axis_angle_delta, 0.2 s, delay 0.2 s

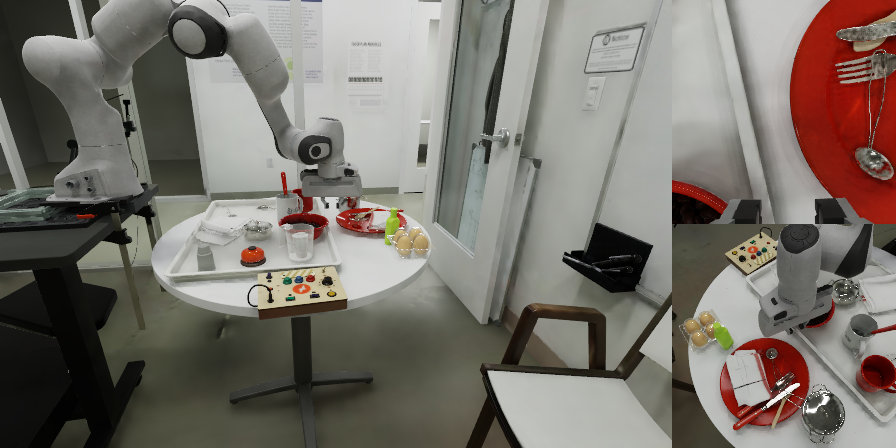R 637 48 96, 5 8 -100, 96 -26 2, 26. Camera 441 -1025 441, 18 92 -35, 98 -19 0

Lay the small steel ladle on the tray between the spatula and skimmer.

position: 4.4 0.2 -1.0; rotation: 0.17 -0.03 -0.99 3.1; gripper: 2.8
